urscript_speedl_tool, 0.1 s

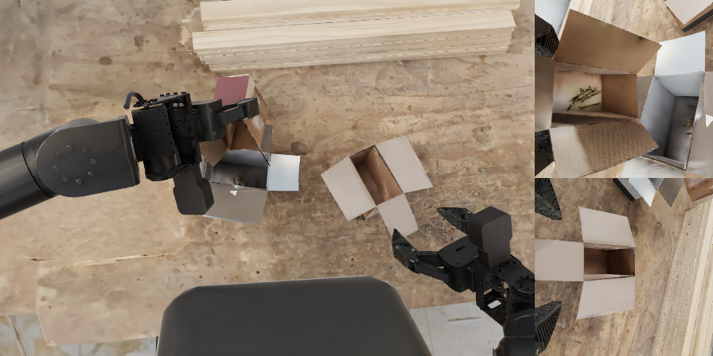R 307 785 158, -30 71 64, 90 0 43, 88. L -20 728 346, 37 75 55, -91 40 7, 62. Camera 939, 5 96 28, 100 -6 0

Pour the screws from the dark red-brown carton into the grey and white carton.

speedl(in_tool([0.000, 0.000, 0.000, 0.00, 0.00, 0.00]), a=5) # right
rq_move(18) # right
speedl(in_tool([0.024, -0.002, -0.006, 0.02, -0.01, 0.02]), a=5) # left
rq_move(106) # left
